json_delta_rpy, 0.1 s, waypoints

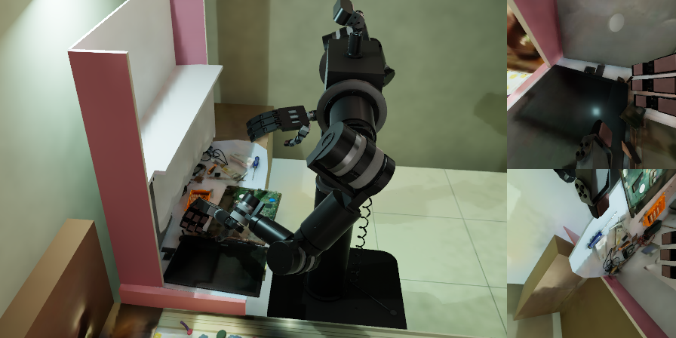R 274 -423 177, 31 67 -67, 94 -34 9, 117, tips -36 85 166, 67 209 226, 63 236 201, 63 256 169. L 505 156 48, -21 -34 -92, -96 23 14, 88, tips -28 -96 158, 7 -186 191, -3 -212 168, -4 -230 138. Camera 117 1550 1361, 12 -82 -56, -99 -14 0

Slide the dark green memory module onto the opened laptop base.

{"right": {"position": {"x": 0.7, "y": 0.8, "z": 0.7}, "rotation": {"roll": 0.0, "pitch": -0.1, "yaw": 0.0}, "thumb": {"thumb_x": 0.9, "thumb_y": 0.8, "thumb_z": -0.8}, "index": {"index_x": -0.2, "index_y": -0.1, "index_z": 0.0}, "middle": {"middle_x": -0.4, "middle_y": -0.1, "middle_z": -0.1}, "ring": {"ring_x": -0.3, "ring_y": -0.1, "ring_z": 0.0}}, "left": {"position": {"x": -1.0, "y": -0.3, "z": -0.7}, "rotation": {"roll": 0.0, "pitch": 0.0, "yaw": 1.5}, "thumb": {"thumb_x": 1.0, "thumb_y": -0.5, "thumb_z": -0.5}, "index": {"index_x": -0.2, "index_y": 0.0, "index_z": 0.0}, "middle": {"middle_x": -0.2, "middle_y": 0.1, "middle_z": -0.1}, "ring": {"ring_x": -0.2, "ring_y": 0.2, "ring_z": -0.1}}}
